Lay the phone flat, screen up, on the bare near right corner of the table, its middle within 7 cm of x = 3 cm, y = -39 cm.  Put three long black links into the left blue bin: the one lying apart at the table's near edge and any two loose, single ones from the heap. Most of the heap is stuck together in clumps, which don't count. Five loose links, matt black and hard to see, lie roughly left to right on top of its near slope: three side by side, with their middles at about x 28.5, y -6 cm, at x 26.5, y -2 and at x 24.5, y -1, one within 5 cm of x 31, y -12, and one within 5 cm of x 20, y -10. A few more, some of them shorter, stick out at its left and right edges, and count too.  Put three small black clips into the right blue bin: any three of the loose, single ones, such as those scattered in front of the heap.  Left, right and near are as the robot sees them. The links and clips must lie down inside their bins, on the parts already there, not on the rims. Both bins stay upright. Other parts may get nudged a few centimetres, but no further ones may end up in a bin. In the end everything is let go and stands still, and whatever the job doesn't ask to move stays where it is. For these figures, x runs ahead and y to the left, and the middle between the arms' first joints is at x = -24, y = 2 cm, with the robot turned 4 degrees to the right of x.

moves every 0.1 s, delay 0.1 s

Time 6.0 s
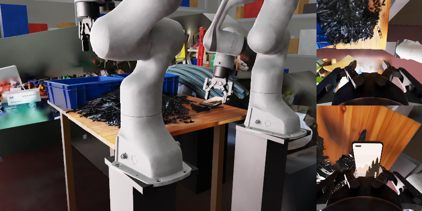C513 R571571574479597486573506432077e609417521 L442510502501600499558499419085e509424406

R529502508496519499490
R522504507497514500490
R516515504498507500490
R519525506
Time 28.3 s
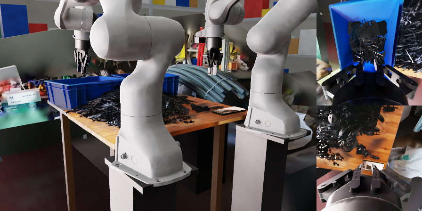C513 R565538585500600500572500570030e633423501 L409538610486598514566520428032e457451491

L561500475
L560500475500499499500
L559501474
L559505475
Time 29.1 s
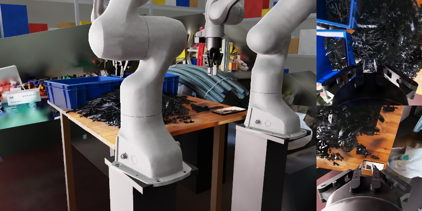C513 R565538585500600500572500570030e633423501 L461543590488598513568518429032e477430477

L558515478500499500500
L557518479
L555521480
L550524482500499500500
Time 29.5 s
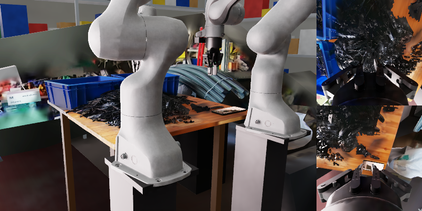C513 R565538585500600500572500570030e633423501 L486551581488599513568517429032e483427475

L546525484
L533520490
L523516494
L508507499
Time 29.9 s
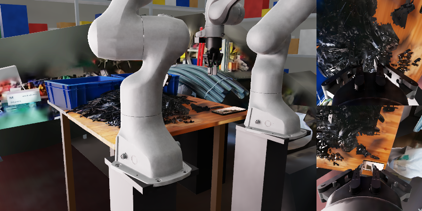C513 R565538585500600500572500570030e633423501 L501559575488599512569517430032e487428476

L501502501
L498499503
L499500502
hold
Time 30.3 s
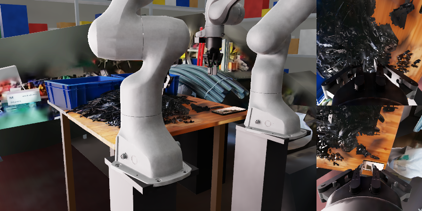C513 R565538585500600500572500570030e633423501 L502560575488599512569517430032e487429477

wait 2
L499508505502498501500
L498516508504497502500
L497522507503498502500
L497520505502498501500
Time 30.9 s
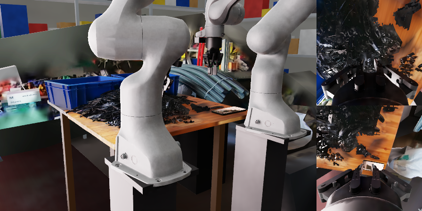C513 R565538585500600500572500570030e633423501 L501564577486598515570520432032e488430480

L496514505
L498511504
L499510502
L499508502
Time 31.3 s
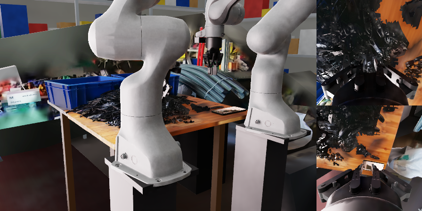C513 R565538585500600500572500570030e633423501 L500571578485598516571522433032e488434484

L499505502
L500503502
L499501501
hold
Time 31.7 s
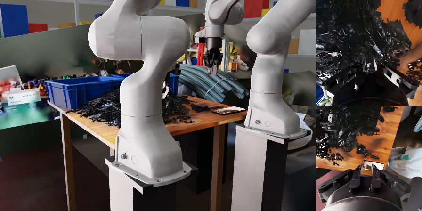C513 R565538585500600500572500570030e633423501 L500572579485598516571522433032e488435486

L499501500500500501468
L499501500500500501468
L499501500500500500472
L499501500500500500481
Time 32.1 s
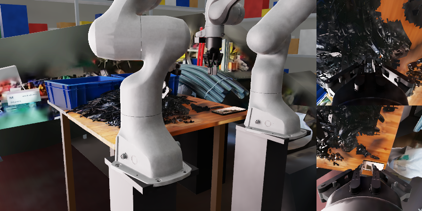C513 R565538585500600500572500570030e633423501 L500572579485597516571522433019e488435486

L500498500500500500482
L501496499500500500482
L501487498
L502479498
L503472496
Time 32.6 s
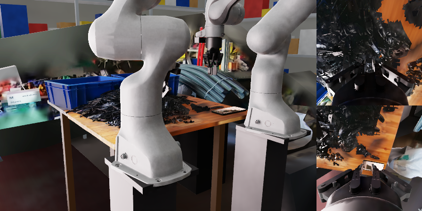C513 R565538585500600500572500570030e633423501 L500570579485597517571522433019e488434484

L503472496
L503484496
L501494498
L502502498
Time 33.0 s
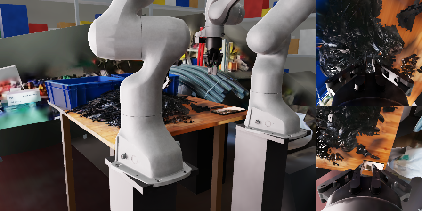C513 R565538585500600500572500570030e633423501 L500561578484597516571523433019e488430479

hold
L502498500
L501498500
hold
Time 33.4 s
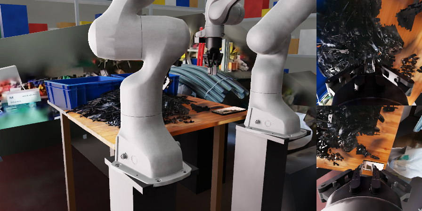C513 R565538585500600500572500570030e633423501 L501561578485597516571522433019e488430479

hold
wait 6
L491491506
L481483513
L465472523500501501490
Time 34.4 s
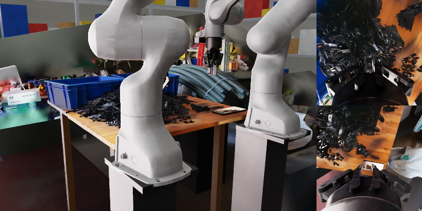C513 R565538585500600500572500570030e633423501 L497558580485597517571522433019e487429478

L459470528
L453473533500501501490
L451477535
L449484537500502501490
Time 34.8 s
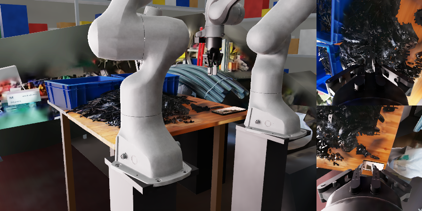C513 R565538585500600500572500570030e633423501 L477545593483597517570524432019e482430479

L448486537
L447488537500501501490
L447489538500501501490
L446494539501502501490
